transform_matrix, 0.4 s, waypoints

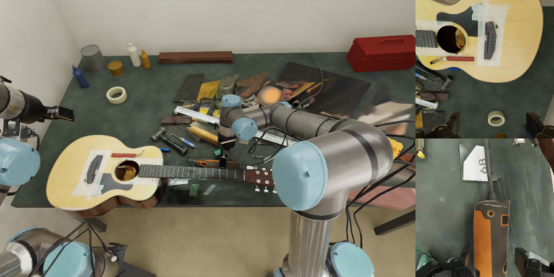R 408 -63 31, -37 8 -93, -91 20 38, 63. L 373 457 405, 46 0 -89, -1 100 0, 88. Camera -81 -16 954, 56 2 -83, 0 -100 -2
right matrix: -0.211 -0.906 -0.367 0.408 -0.977 0.196 0.080 -0.063 -0.001 0.376 -0.927 0.031; gripper: 0.063
left matrix: -0.886 -0.005 0.463 0.373 -0.004 1.000 0.003 0.457 -0.463 0.000 -0.886 0.405; gripper: 0.088

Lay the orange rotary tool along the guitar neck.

right matrix: -0.211 -0.906 -0.367 0.406 -0.978 0.195 0.080 -0.063 -0.001 0.376 -0.927 0.026; gripper: 0.023
